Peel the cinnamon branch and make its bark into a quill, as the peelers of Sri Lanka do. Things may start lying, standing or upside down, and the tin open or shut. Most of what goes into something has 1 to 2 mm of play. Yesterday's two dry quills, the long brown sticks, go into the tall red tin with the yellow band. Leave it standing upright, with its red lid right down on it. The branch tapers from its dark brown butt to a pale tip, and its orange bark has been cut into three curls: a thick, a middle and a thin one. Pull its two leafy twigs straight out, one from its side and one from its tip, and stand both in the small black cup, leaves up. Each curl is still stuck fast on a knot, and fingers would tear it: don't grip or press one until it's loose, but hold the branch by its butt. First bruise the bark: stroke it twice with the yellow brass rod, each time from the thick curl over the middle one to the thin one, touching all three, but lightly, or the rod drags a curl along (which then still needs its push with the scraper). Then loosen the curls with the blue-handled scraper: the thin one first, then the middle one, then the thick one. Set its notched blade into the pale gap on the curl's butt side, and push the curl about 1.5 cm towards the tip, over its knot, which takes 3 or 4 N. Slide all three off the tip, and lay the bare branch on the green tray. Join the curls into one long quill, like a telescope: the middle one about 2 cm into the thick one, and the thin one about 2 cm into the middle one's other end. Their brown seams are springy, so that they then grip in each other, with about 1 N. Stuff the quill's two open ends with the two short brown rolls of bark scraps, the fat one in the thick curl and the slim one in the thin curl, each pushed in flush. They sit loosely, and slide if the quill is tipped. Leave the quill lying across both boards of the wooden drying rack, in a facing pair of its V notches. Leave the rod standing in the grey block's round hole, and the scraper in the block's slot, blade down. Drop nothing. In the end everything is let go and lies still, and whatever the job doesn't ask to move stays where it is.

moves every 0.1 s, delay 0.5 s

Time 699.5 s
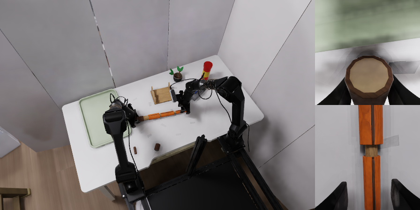C558 R532813434476597493479502598042 L466823421544589508480501598034

R500502501
R499505501
R497510500
R496514500
R496512499
R496510498
R496509497
R496509497
R496509497
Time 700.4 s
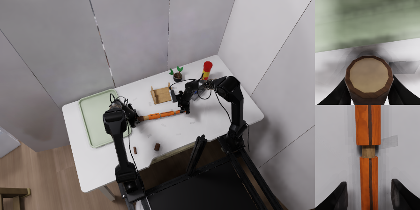C558 R532815435477597494479501598042 L466823421544589508480501598034

R497507497
R497507497
R496506497
R497504497
R498502497
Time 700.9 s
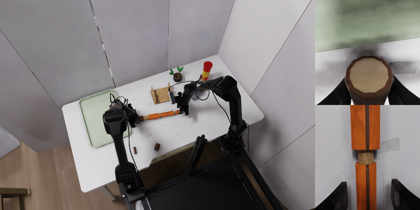C558 R531820436477597495478500598042 L466823421544589508480501598034

R498500497
R498500497
R498500497
R498500497
R499500497
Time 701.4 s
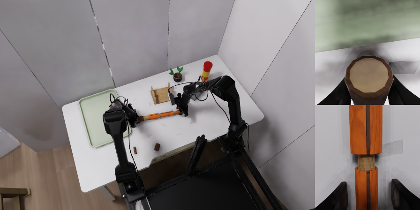C558 R530822435477597494478500598042 L466823421544589508480501598034

R499500498
hold
hold
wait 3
R500501499500500500470
R500501499500500499470
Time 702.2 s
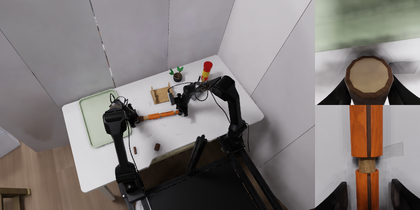C558 R530822435477597494479501598042 L466823421544589508480501598034

R500500499500500499482
R501500500500500500492
R501500500500500500492
R501500500500500500492
R503500501
R506500502
R512500503
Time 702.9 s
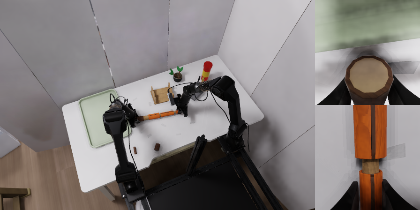C558 R529822434477597494478501598020 L466823421544590509480500598034

R518500504
R528500506
R534500508
R538500508
R540500509
R537499508
R534498507
R523492503501499499490
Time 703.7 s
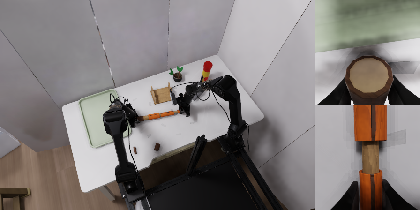C558 R534823435476597493478501598020 L466823421544590509480500598034

R513486499
R496483488500497499490
R484483478499496499490
R481486475498496499490
R477488473499496499490
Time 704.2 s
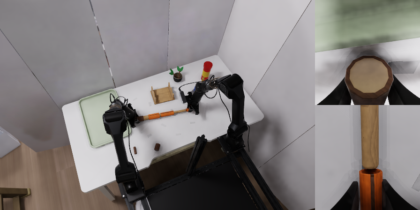C558 R547823438476597493478502598020 L466823421544589509480500598034

R474489474500496499490
R469488473500495499490
R478490481500497500490
R478490482500497500490
R475490479500496500490
